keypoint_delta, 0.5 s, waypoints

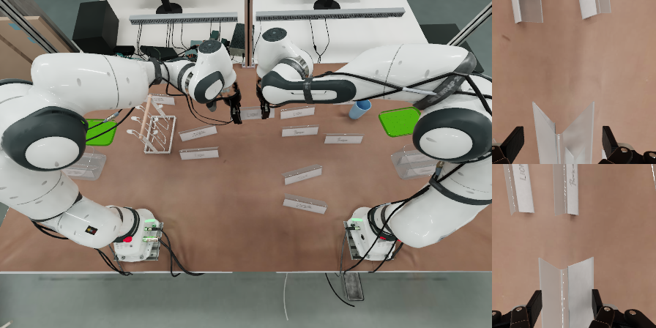R 71 725 525, 0 100 -1, 6 -1 -100, 60. L -36 736 516, 20 98 1, -6 0 100, 89. Camera 936, -1 94 35, 100 1 0

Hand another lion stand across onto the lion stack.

R499500500501500461497501540 L502500502500500496500500505
